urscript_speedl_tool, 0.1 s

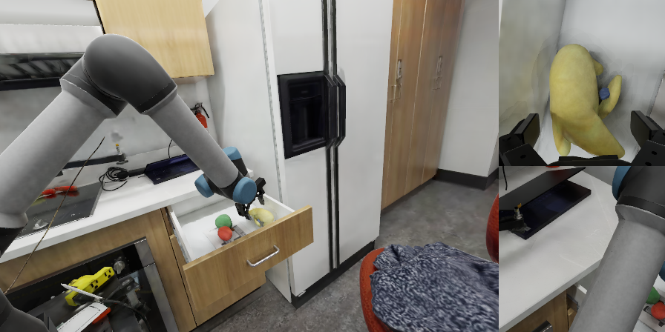R -33 455 764, 23 95 19, -66 30 -69, 84. Camera 355, -4 32 95, 99 13 0

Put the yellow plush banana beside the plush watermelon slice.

speedl(in_tool([0.001, 0.003, 0.057, 0.00, 0.00, 0.00]), a=5)
rq_move(1)
